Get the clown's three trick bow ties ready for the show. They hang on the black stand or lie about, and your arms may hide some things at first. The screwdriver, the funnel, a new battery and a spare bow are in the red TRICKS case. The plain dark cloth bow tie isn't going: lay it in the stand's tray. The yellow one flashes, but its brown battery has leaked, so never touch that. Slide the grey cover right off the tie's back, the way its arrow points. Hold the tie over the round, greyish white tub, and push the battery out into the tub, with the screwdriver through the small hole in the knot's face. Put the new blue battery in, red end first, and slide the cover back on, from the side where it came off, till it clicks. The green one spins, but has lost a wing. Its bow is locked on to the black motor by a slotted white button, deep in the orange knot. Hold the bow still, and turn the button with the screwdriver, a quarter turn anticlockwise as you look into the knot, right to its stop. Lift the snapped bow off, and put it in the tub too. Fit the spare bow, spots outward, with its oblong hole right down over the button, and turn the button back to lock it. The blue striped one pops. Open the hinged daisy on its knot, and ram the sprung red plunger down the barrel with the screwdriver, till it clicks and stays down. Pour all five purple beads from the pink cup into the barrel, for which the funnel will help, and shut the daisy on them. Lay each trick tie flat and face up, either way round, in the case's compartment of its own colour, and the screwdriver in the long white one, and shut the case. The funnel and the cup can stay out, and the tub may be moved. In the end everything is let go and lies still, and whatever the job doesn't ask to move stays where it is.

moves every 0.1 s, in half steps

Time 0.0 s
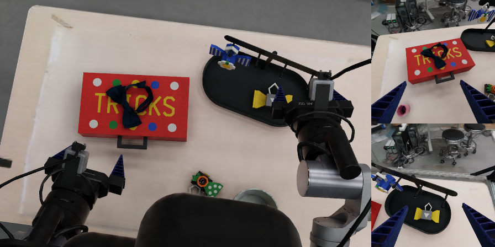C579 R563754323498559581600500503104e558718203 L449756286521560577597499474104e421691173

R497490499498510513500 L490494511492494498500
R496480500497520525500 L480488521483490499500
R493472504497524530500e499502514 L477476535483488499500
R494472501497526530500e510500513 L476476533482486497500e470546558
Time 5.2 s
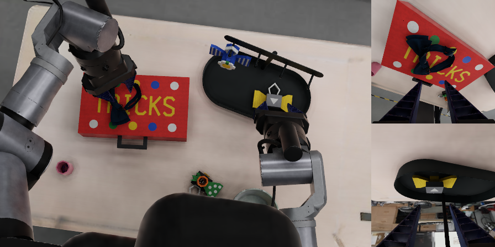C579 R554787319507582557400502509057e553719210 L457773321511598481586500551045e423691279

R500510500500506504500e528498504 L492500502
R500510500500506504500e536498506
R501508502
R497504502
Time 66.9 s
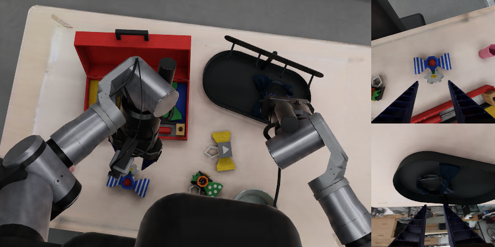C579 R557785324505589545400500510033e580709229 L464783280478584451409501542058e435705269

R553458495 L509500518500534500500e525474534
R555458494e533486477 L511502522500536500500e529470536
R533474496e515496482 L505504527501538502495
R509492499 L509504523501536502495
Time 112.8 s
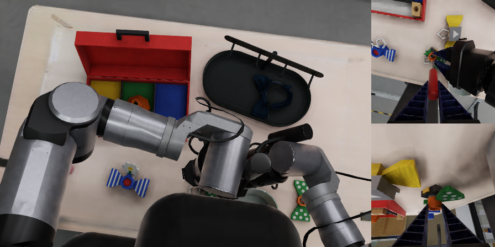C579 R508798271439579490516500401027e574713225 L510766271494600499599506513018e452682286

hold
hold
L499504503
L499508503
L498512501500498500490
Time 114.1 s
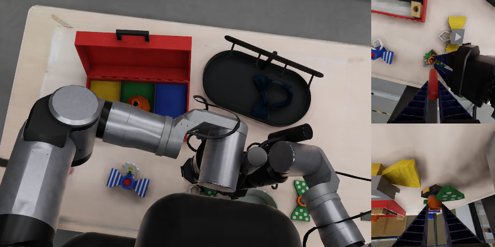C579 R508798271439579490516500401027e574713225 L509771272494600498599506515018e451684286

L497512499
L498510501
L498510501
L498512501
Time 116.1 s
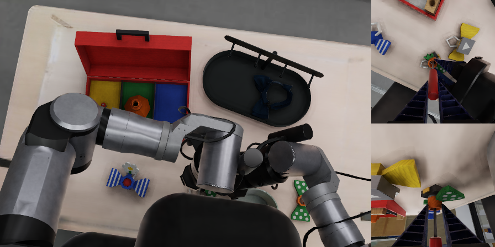C579 R508798271439579490516500401027e574713225 L509776272493600498587507549018e450689283

L501500502505416501490
L503500501505416501490
L503500501504416500490e484538474
L504500502504416500490e487538471
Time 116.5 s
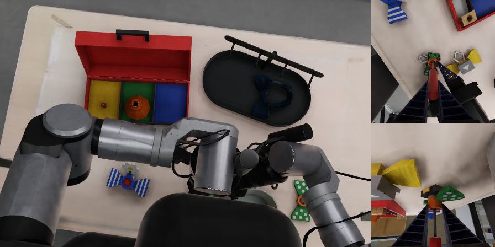C579 R508798271439579490516500401027e574713225 L509776272494600497541505591018e447695279

L504500502505416501490
L504500502505416501490
L504500502505416501490
L504500502504442500490
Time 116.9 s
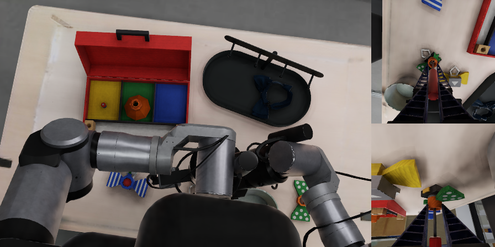C579 R508798271439579490516500401027e574713225 L509776272493600497482502598018e446700274

L504500502504468500490
L502500503503476501490e501492509
L502500503502476499490e501488513
L503500505502476499490
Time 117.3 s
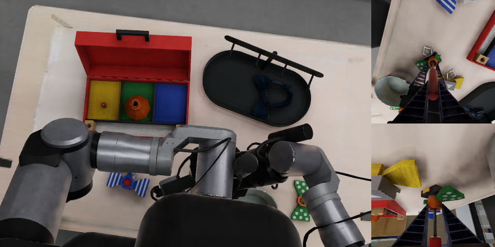C579 R508798271439579490516500401027e574713225 L509776272494600497463501593018e446700274

L502500503503476501490
L500500500500500500490
L500500500500500500490
L500500500500494500490
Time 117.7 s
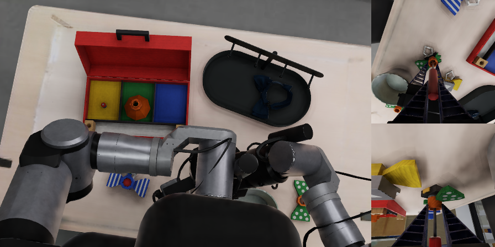C579 R508798271439579490516500401027e574713225 L509776272494600497457500590018e446700274

hold
hold
hold
L500500500500512500490
L500500500499524498490
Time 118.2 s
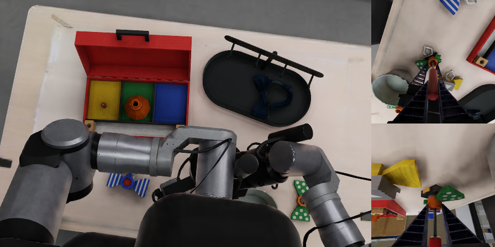C579 R508798271439579490516500401027e574713225 L509776272494600497460500592018e446700274

R500498500 L501500502499524498490
R500496500 L501500502500520500490e503480520
R500490500 L501500502500510500490e504480518
R498482501
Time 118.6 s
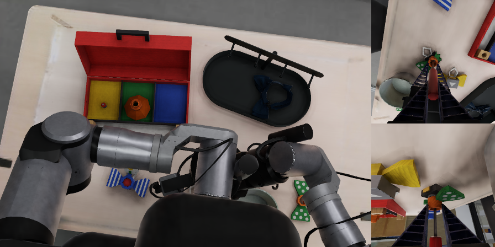C579 R509797271440579490516499401027e574713225 L509776272494600497473502596018e446697277

R497478502
R497478502
R497486502 L499480503
R499494503 L498464501e502474522
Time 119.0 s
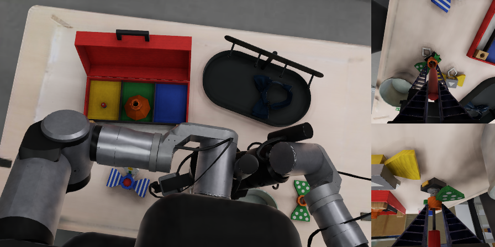C579 R508794271440579490516500401027e575713224 L509774272494600497472501596018e446696278

R499496503 L500466500e503472524
R499496503 L499472503
R499496503 L499476498
R499496503 L502476499
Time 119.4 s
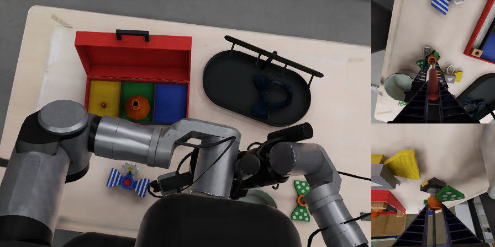C579 R508794271440579490516500401027e575713224 L509768272494600497472501596018e446692281

R499496503 L502480499
R499498503 L500484500e503474517
R501498502 L500486500e504472518
L499488503
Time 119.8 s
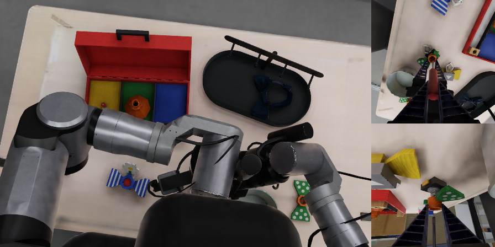C579 R508794271440579490516500401027e575713224 L509765273494600497472501596018e447688284

L499490498
L499490498
L500490500e503480512
L500494500e504482510
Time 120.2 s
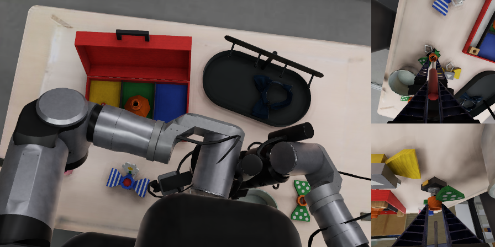C579 R508794271439579490516500401027e576713224 L509763272494600497472501596018e447686285

hold
hold
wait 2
R515482493500514500490 L470502497500510500490
R530466484499528498490 L443502495501520497490
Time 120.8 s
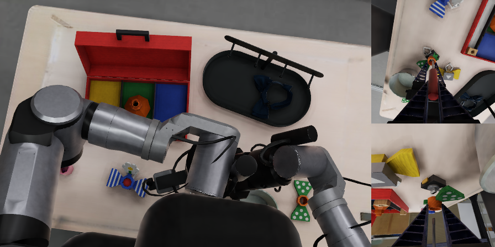C579 R510791270439579494509499400027e578712219 L505763273494600498477501597018e443685286

R539460476501534497490 L430502493501522497490
R534456479502534499490 L433502490500522496490
R536462478500536500490 L434502491500522496490
R539466479501538497490 L431502491498522497490
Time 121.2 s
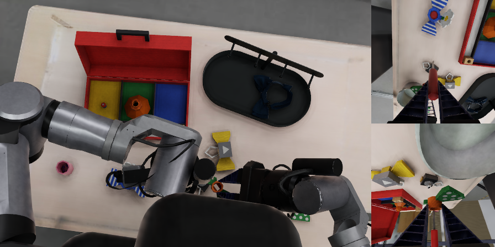C579 R518784266441580509482498402027e584708201 L491764271497600498493501600018e428682286

R539476476501536497490 L432502492500522496490
R536480478500534500490 L430502493501522497490e421492478
R536488478499534498490 L433502490501522497490e422492473
R537492480499532498490 L434502491500520496490
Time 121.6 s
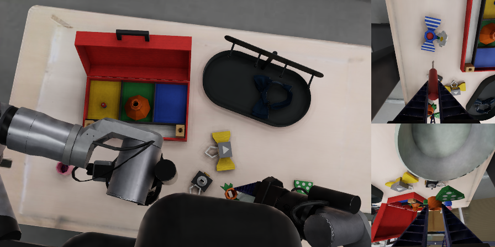C579 R526780261446581523458498409027e583703184 L477764270499600499510501600018e412679282

R536494478499534498490 L433502494500520496490
R537498480501536497490e461476428 L432502492500520496490
R536500478499536498490e453476430 L432502492500522496490
R539500479499536498490 L431502491499522498490
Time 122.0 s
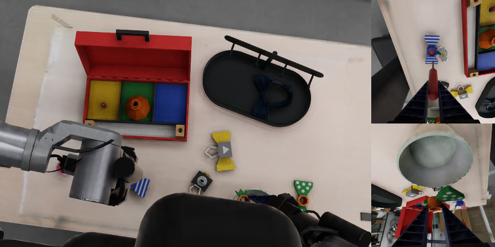C579 R532780258453581534439498421027e578698172 L465764270502600499524500597018e399672277

R539502479499534498490 L459502495500512500490e463484474
R536504478499532498490 L489502497e486502485
R524520485499522498490
R514536492499514498490
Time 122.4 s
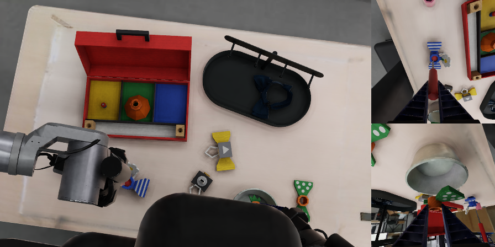C579 R540782254463582543423499436027e570694163 L459765269502600499528501596018e394671273

R507546496500506500490
R502544499
R500538500e491516512
R500520500e490510506
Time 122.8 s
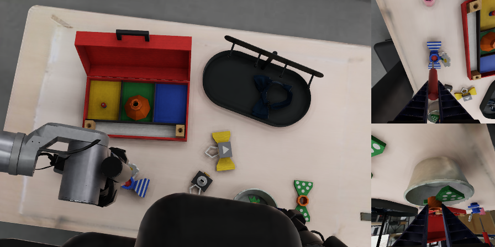C579 R540790253463582544422499437027e569697165 L459765269502600499529500596018e394671273

R500516500
R501518502
R498520501
R498516501
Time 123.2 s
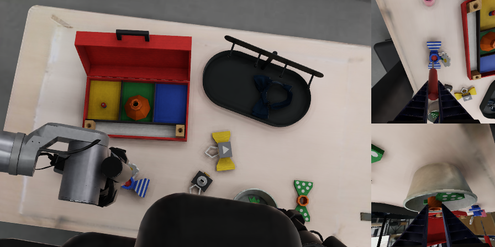C579 R540793253463582544422499437027e568698166 L459765269502600499529500596018e394671273

R498512501
R498510501
R497512502
R498512501
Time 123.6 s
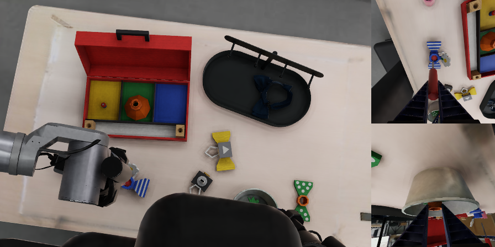C579 R540795253463582544422499437027e568699167 L459765269502600499529500596018e394671273

R498508501
R498504501
hold
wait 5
R500500500500500500514
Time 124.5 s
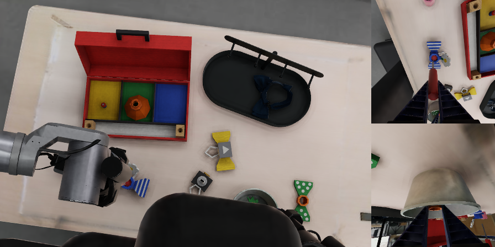C579 R540796253463582544422499437027e568699168 L459765269502600499529500596018e394671273

R500500500500500500512
R500500500500500500510
hold
hold
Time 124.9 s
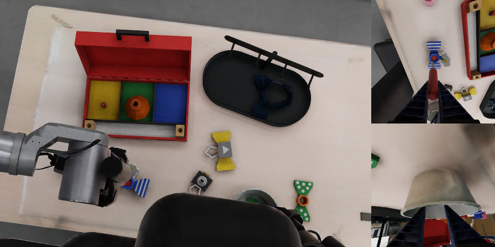C579 R540796253463582544422499437037e569699167 L459765269502600499529500596018e394671273

hold
R500458500
R500418500
R527412502502500499505
R553426503502500499505
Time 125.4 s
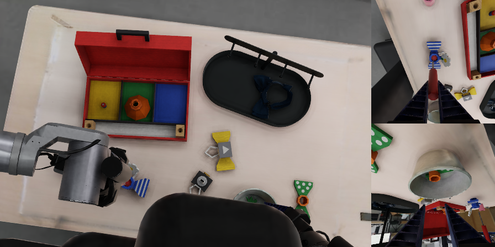C579 R543782254463582544422498438040e571694163 L459765269502600499529500596018e394671273

R569452502502500499500
R571470501503500501500
R563482499e527480498
R563504496502502499500e519492505
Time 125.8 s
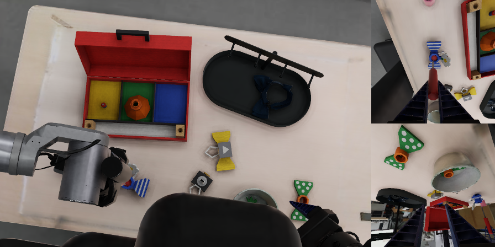C579 R556776254462580546422499437041e579689163 L459765269502600499529500596018e394671273

R566518500
R553520498
R545528501502500499500
R544540499
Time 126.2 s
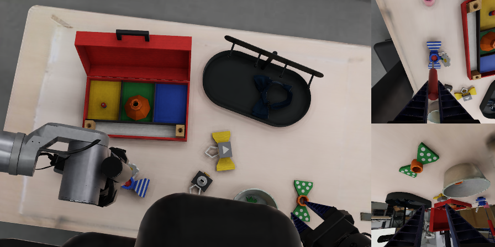C579 R565781254462580547422500437041e582689165 L459765269502600499529500596018e394671273

R548544499
R526524500
R521520499501502502500
R522522501
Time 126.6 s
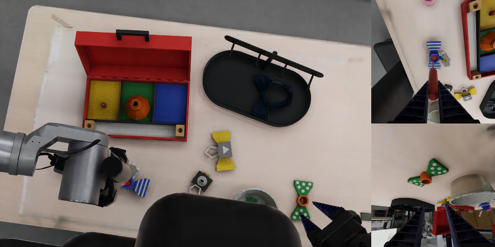C579 R571787254462579548422500438041e583693169 L459765269502600499529500596018e394671273

R525526499
R519518500
R514514501
R513512502
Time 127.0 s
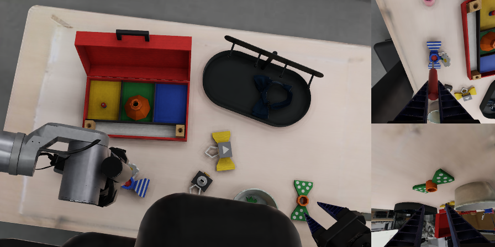C579 R575791254462579548421500438041e583695172 L459765269502600499529500596018e394671273

R512512500
R511512498
R512510500
R508508502
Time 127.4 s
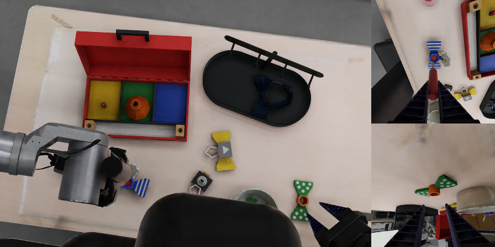C579 R577793254462579548421500438041e583696174 L459765269502600499529500596018e394671273

R505504501
hold
hold
hold
R493514507
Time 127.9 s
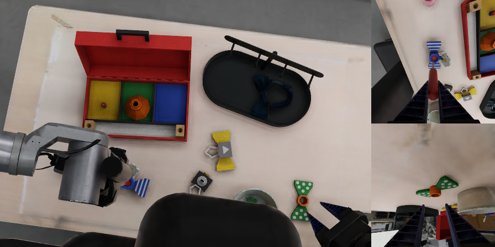C579 R577794255462579548421500438041e583697174 L459765269502600499529500596018e394671273

R487526513
R487524510
R494518509499498498500
R494518509
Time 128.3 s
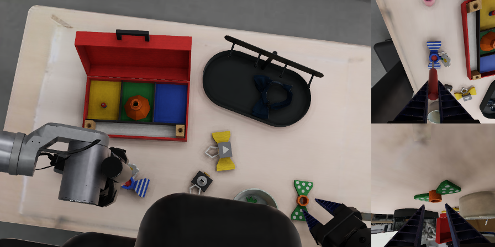C579 R575798257462579547422500438041e582700177 L459765269502600499529500596018e394671273

R492516510
R493512504
R495510503
R496512505
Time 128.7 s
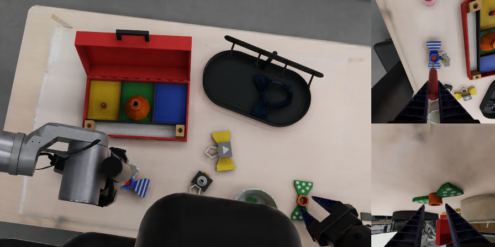C579 R574800258462579547422500438041e582701179 L459765269502600499529500596018e394671273

R494514506
R494514506
R495508503
hold
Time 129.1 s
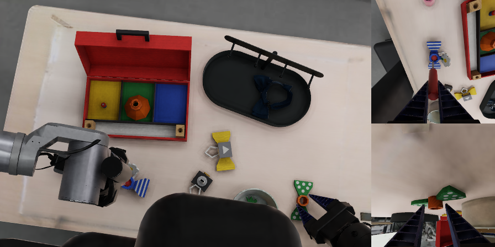C579 R573802259462579547422500438041e581703181 L459765269502600499529500596018e394671273

hold
R500502500502500499460
R500502500502500499460
R502500499500500500473
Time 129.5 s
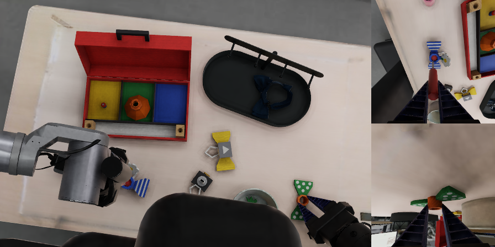C579 R573802259462579548422501437027e581703181 L459765269502600499529500596018e394671273

R502500499500500500474
R502500499500500500474
R502500499500500500474
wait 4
L500504500
L498508501
L498510504499500498490
L497510502
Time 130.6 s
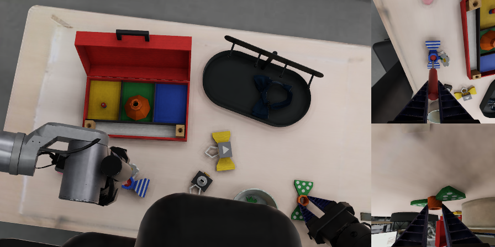C579 R573802259462579548422501437027e581703181 L460766270503600499529500596018e394671273

L495512503
L496508500
L498508501
L499510498501500497490
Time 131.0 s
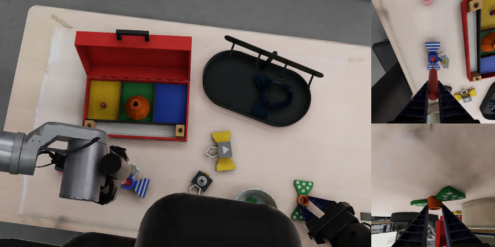C579 R573802259462579548422501437027e581703181 L460768270503600499529500596018e394672273

L497512499
L495512499
L497508502
L497508499
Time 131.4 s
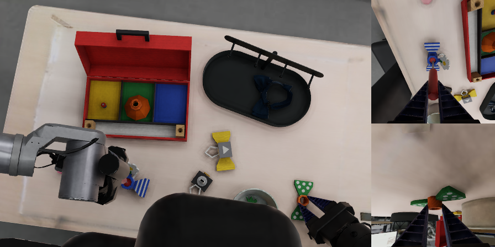C579 R573802259462579548422501437027e581703181 L459769270504600499529499596018e394672272

L499510498
L499512498
L499510498
L499510498
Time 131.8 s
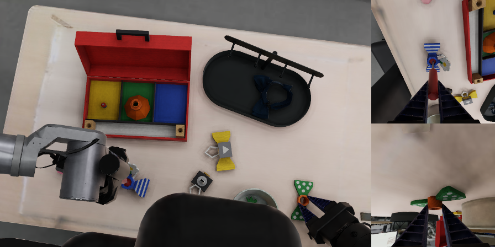C579 R573802259462579548422501437027e581703181 L459771270504600499529499596018e394673272

L499512498
L499512498
L499510498
L499510498
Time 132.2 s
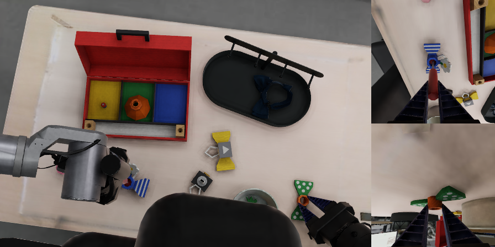C579 R573802259462579548422501437027e581703181 L459773270504600499529499596018e394675272

L497512499
L497512499
L499510498
L499510498
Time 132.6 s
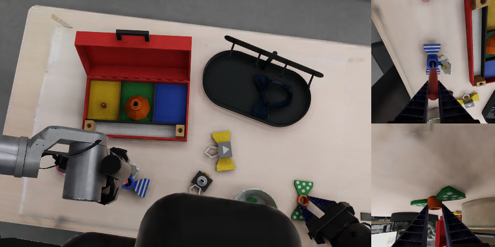C579 R573802259462579548422501437027e581703181 L459775270504600499529499596018e395675272

L499510498
L497512499
L497510499
L499510498
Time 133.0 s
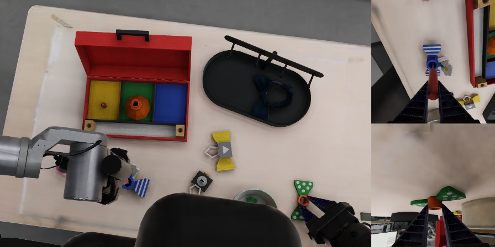C579 R573802259462579548422501437027e581703181 L459777270504600499529499596018e395676271

L499512498
L497510499
L497508499
L499508498
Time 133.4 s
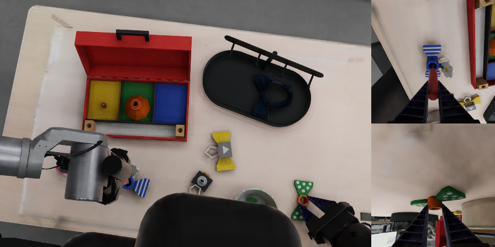C579 R573802259462579548422501437027e581703181 L459778270504600499529499596018e395677271

L499508498
L499508498
L497510499
L497510499e499512491
